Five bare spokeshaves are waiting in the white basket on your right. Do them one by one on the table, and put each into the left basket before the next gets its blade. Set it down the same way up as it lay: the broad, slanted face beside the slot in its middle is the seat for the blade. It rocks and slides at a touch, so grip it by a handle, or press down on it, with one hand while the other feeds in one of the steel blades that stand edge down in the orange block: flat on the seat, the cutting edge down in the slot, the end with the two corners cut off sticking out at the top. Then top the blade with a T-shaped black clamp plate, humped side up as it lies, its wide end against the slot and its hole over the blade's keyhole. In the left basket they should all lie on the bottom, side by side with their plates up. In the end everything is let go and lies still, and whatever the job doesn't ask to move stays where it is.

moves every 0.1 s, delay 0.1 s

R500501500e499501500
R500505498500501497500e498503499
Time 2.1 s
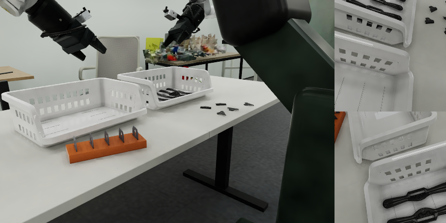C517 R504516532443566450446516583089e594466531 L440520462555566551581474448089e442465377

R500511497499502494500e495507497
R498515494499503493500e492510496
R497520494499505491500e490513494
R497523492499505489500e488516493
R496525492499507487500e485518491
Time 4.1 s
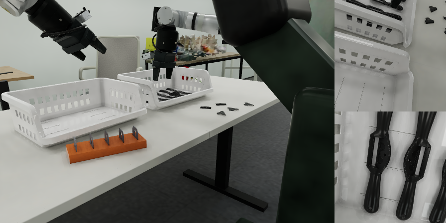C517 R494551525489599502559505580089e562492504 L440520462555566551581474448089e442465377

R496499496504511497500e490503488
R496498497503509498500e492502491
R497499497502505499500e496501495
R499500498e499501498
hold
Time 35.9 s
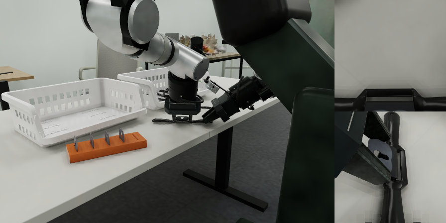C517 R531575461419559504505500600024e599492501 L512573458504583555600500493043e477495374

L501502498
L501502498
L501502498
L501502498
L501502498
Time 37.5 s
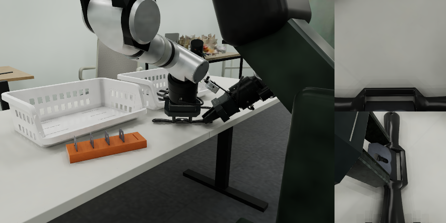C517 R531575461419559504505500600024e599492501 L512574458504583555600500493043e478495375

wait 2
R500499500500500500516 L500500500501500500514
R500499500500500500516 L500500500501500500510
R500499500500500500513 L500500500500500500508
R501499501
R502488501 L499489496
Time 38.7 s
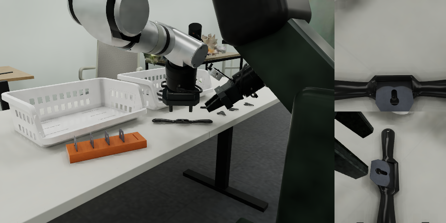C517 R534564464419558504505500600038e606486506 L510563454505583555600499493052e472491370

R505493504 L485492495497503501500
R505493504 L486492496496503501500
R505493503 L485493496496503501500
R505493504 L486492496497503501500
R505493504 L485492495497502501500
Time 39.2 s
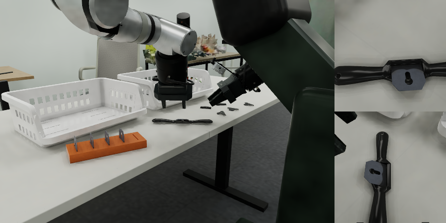C517 R537560466419558504505500600038e608482509 L503559450507588548599499487052e464486370

R505493504 L486492496497502501500
R504495502 L490495498498502501500
R503496502 L491495499498502501500
R503496502 L490495497497502501500
R504495503e507495500 L489494497498502501500
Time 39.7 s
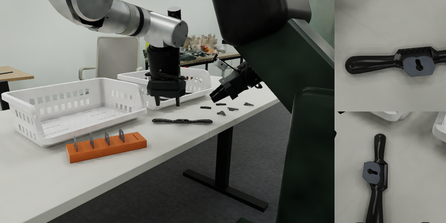C517 R538558468419558504505500600038e610480511 L499557448508590543599499484052e459483371

R504495502e507495500 L490495498498502501500
R503496502 L491495498
R502496502 L492495499499501501500
R502496502 L493496498498501501500
R502497502 L493496499
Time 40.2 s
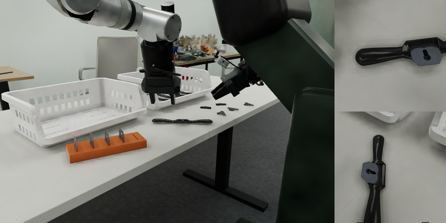C517 R540556469419559504505500600038e612478512 L495555446508592539598499482052e455480372

R502497501 L493496499499501501500
R502498501 L494497499
R502498501 L495497500499501501500
R502498501 L495497500
R502497501 L495497500499501500500
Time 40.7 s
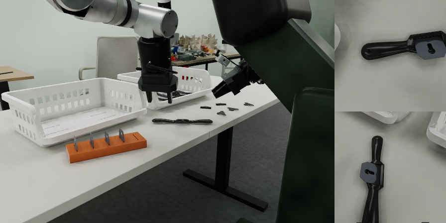C517 R540555469419559504505500600038e613477512 L493554445508593536598499480052e453478372

R502497501 L495497499
R502498501 L495497500500501501500
R502498500 L496497500
R502498500 L496497499499501500500
R502498501 L495498499
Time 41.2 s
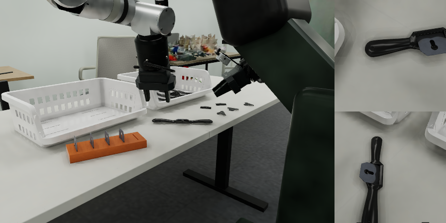C517 R541554470419558504505500600038e613476513 L492553444508593535598499479052e451476372

R502498501 L494497500499501501500
R501497501 L495497500
R501498500 L497498501
L498499501
hold
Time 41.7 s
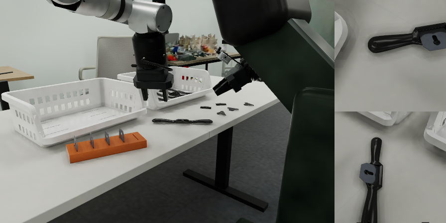C517 R541553470419559504505500600038e613475513 L490552444508594533597499478052e450475373

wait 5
R498500502499502500500e500501499
R494501506497506500500e500503498
R488501513494513500500e499505495
R483502518491520501500e499508492
R481503522488525501500e498511489
R481504526485530501500e498512487
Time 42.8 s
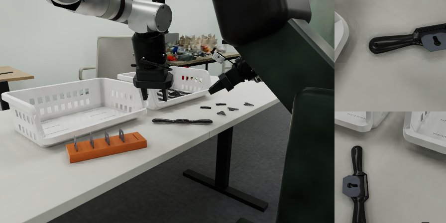C517 R536554477422560518532512594038e613478510 L490552444508594533597499478052e450475373

R482504529482535502500e498513485
R485505530480539502500e498514482
R491507530479541502500e498514480
R496509528477544503500e498514479
R502511524476546503500e498514477
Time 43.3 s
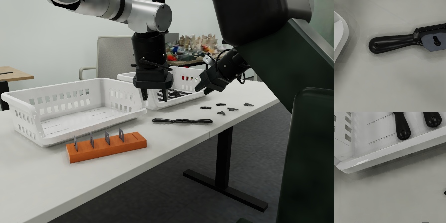C517 R531557492441569542578538549038e612484503 L490552444508594533597499478052e450475373

R507511519475547503500e498513476
R512511512475548503500e498512476
R515511506476548503500e498511475
R516510499476546503500e498510475
R516508494476544502500e498508476
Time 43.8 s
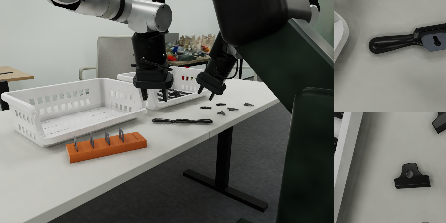C517 R538564499479589541575541448038e611490490 L490552444508594533597499478052e450475373

R516506490478542501500e498507477
R514503486479539501500e498506478
R511501484481535500500e498505480
R509500485483531500500e498504482
R506498485485527500500e498503485
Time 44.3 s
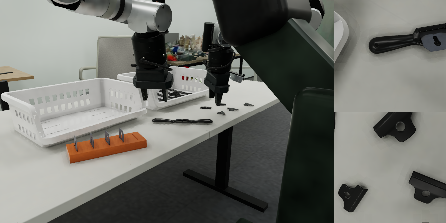C517 R545566493498599516527516405038e611492481 L490552444508594533597499478052e450475373

R506498488488521500500e499502487
R503498491492515500500e499501491
R502498495495509500500e499501494
R499499498498503500500e499501498
hold
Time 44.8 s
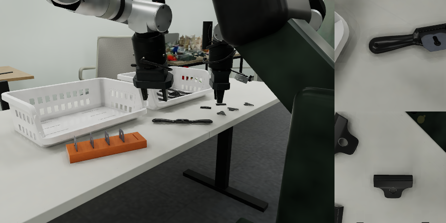C517 R547565488500600500499500400038e610493476 L490552444508594533597499478052e450475373

hold
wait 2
R500511500e499501499
R502532500500502500500e496502497
R503537500e495503497
R503520499e497502498
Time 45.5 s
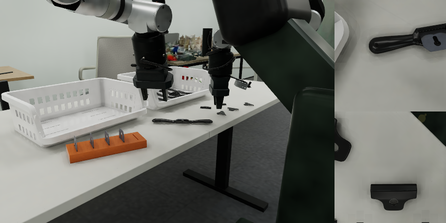C517 R547572488500600500497500400038e610494476 L490552444508594533597499478052e450475373

R500505500
hold
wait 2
R499501500
R499502500
R500502500
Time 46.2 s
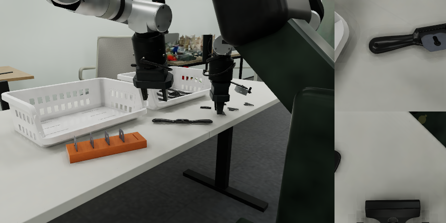C517 R548576488501600500497500400038e609494475 L490552444508594533597499478052e450475373

R500502500
R500502500
hold
R499501500
R499502500
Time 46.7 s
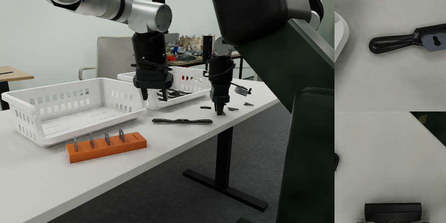C517 R548577488501600500497500400038e609494475 L490552444508594533597499478052e450475373

R500502500
R500502500
hold
R500500500
hold
R500499500
R500498500
hold
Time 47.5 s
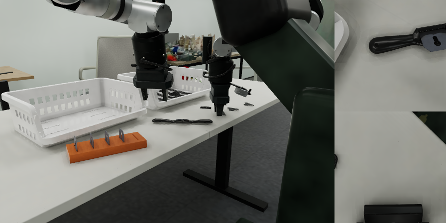C517 R548577488500600500497500400038e608494475 L490552444508594533597499478052e450475373

R501499500500500500495
R502500499500500500495
R502500500500500500492
R501500500500500500492
R500500500500500500492
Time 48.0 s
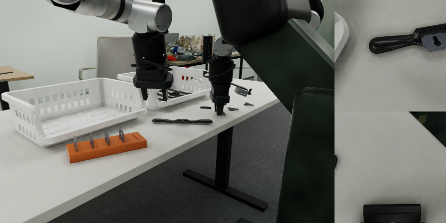C517 R548577488500600500497500400030e609494475 L490552444508594533597499478052e450475373

R500499500500500500492
R500499500500500500492
R500500500500500500492
R500500500500500500492
R500500500500500500495
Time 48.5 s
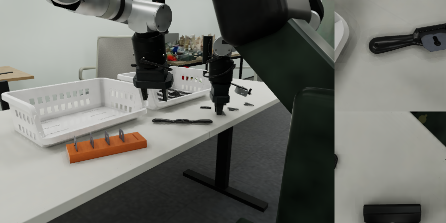C517 R548577488500600500497500400022e609494475 L490552444508594533597499478052e450475373

R500487500500500500506
R500475500
R495465496497493503500
R490461492494486505500
R486459491494484506500
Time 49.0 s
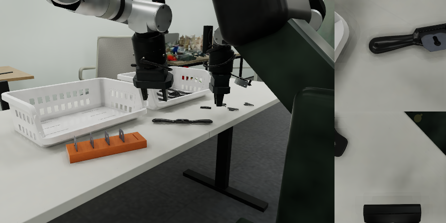C517 R546564485497600495507495400022e610493478 L490552444508594533597499478052e450475373

R483459491494484506500
R481459490494483507500
R480458490494483507500
R488475495497490504500e493499521
R494492500500497502500e498498514
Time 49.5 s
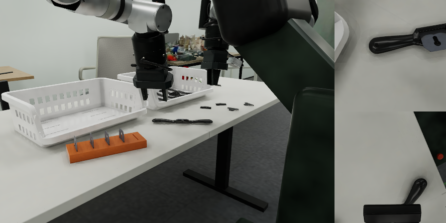C517 R537546480490598483533487407022e609493486 L490552444508594533597499478052e450475373

R500500501
hold
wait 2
R499500499499499500500e499500501
R496503495498495501500e496501502
R492508491496490502500e492502505
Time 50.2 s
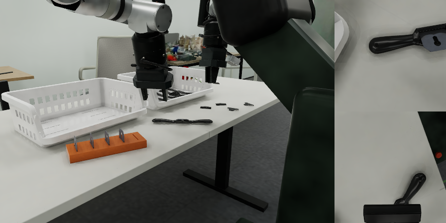C517 R537546480490598482536487408022e608492489 L490552444508594533597499478052e450475373

R487511485494485503500e488504507
R484513482493481504500e483505509
R481515479492478505500e480505511
R481516478491476506500e478505512
R480516479491475508500e476504513
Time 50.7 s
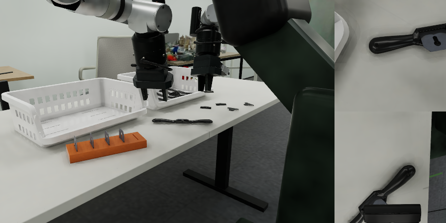C517 R530552471492594467565480426022e601494493 L490552444508594533597499478052e450475373

R480515480491476508500e474503513
R481515482492477508500e473502514
R481515485493478509500e472500514
R482514489493479510500e473499513
R483513493494481509500e474498512
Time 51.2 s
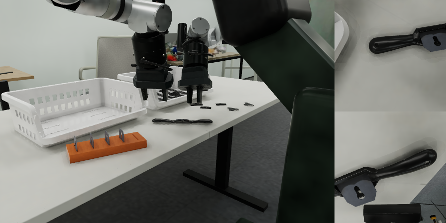C517 R521560461495587450592484464022e588495500 L490552444508594533597499478052e450475373

R483512496496484508500e475497511
R484511499497487508500e477497509
R486509501498489508500e481496508
R489508503498491506500e484497507
R492506503499494504500e488497505
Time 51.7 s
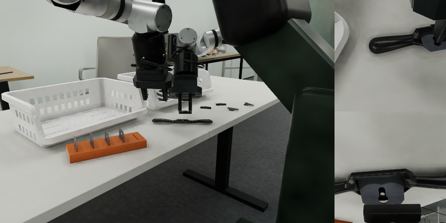C517 R514566460497582443599497490022e577494504 L490552444508594533597499478052e450475373

R494503502500497502500e493498503
R498501500e497500501
hold
hold
hold
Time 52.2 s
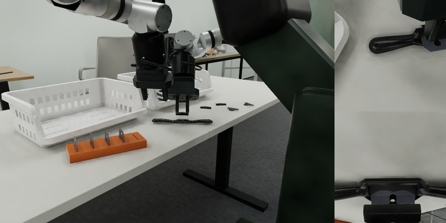C517 R512567461497582443600500494022e574493505 L490552444508594533597499478052e450475373

hold
R500504497e499501497
R500513493e498504492
R501516492e497505491
R501509494e499503495
R500502498
hold
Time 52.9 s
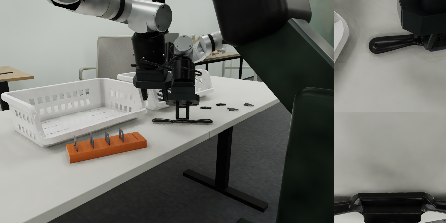C517 R512572458497582442600500494022e573494503 L490552444508594533597499478052e450475373

hold
hold
R500500500500501500516
R500500500500501500516
R501500501500500500510
hold
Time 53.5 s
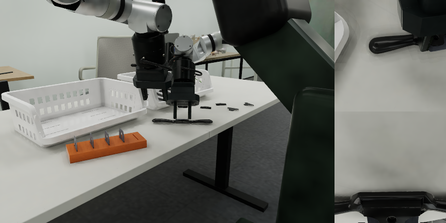C517 R512572458497582442600500494037e573494503 L490552444508594533597499478052e450475373

R500495504
R500490507
R500482509
R500476508
R498472517505494504500
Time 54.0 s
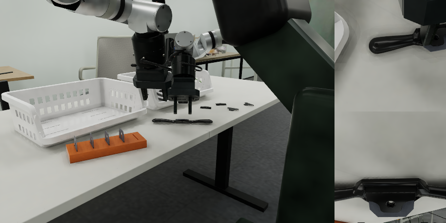C517 R513567460497582442600499494037e574493506 L490552444508594533597499478052e450475373

R495470526510488507500
R492470535512486507500
R491469537512486507500
R490469541512486507500
R490469542512486508500
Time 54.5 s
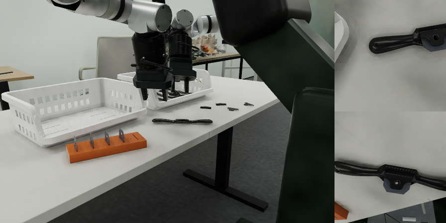C517 R510552474499590456598509515037e573486516 L490552444508594533597499478052e450475373

R490468544512487508500
R490468545512487507500
R493481528508492504500
R497493510503498501500
hold
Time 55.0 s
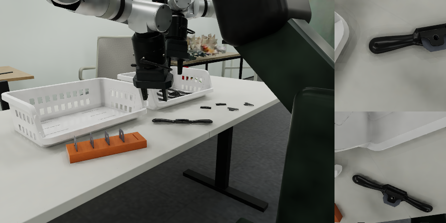C517 R506539491496596471592515536037e571477525 L490552444508594533597499478052e450475373

hold
R498505506502498501500e498498502
R491519521507492503500e491493505
R485535543514485504500e482486508
R483541566520480505500e477481510
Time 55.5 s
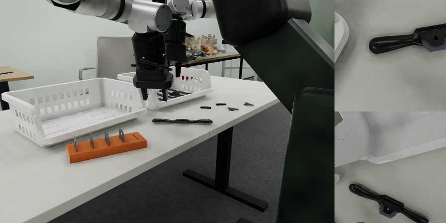C517 R504545496495597477588515545037e569475526 L490552444508594533597499478052e450475373

R485536581523478505500e478478510
R489524581523481503500e481480509
R493511559516488501500e487486505
R496502526507495500500e494493502
R498499506
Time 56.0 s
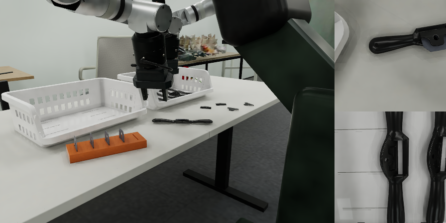C517 R498558528493600507570500572037e560467530 L490552444508594533597499478052e450475373

hold
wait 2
L501501500499501500500e500500502
L504504502499505500500e499502507
L508508505499510500500e499504513
L513511507498515501500e499506519
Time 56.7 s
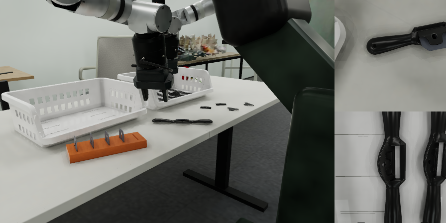C517 R498558529493599508569500572037e560467530 L491553444510594532596500473052e449475375

L516513509497519501500e499507526
L518515511497523501500e499507531
L517516512498526502500e499505535
L517516513498528502500e500503538
L515515513498530503500e501502541
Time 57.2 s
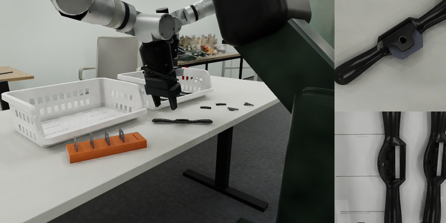C517 R498558529493599508569500572037e560467530 L498560449518596522578500437052e449478389

L513515514498530504500e503499543
L510514513498530504500e504497544
L505513514498530504500e505494543
L500511514498529505500e506492541
L498509515499526506500e507491538
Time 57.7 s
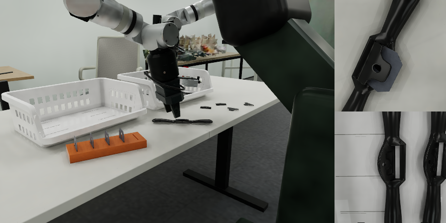C517 R498558529493599508569500572037e560467530 L503568455519598506528500404052e451476411

L496507514500523506500e508490534
L494506513500520505500e508490529
L494504511499517505500e507492523
L495502509499512504500e506494517
L497501505500507502500e504496510
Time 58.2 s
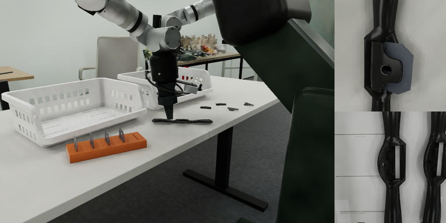C517 R498558529493599508569500572037e560467530 L501570461512599500497500400052e454472424

L498501502e501498504
hold
hold
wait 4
L501502500
L500503500
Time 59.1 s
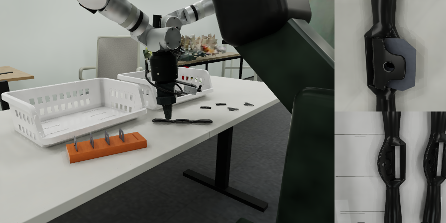C517 R498558529493599508569500572037e560467530 L500571462511599499493500400052e455472426

L500504500
L500503500
L501503500e503509493
L501504499e503510492
L501505499
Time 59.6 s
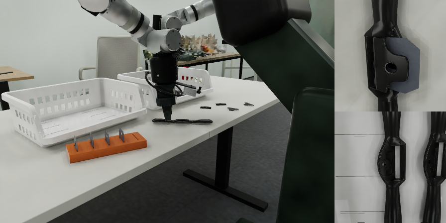C517 R498558529493599508569500572037e560467530 L500572462511599499493500400052e456473425

L500503500
L501502501
L501503501
L500504501
L500503500
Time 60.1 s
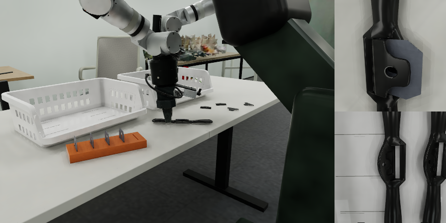C517 R498558529493599508569500572037e560467530 L500574462511599499493500400052e457475424

L501503500
L501504500
L501504500
L500503499
L500502499
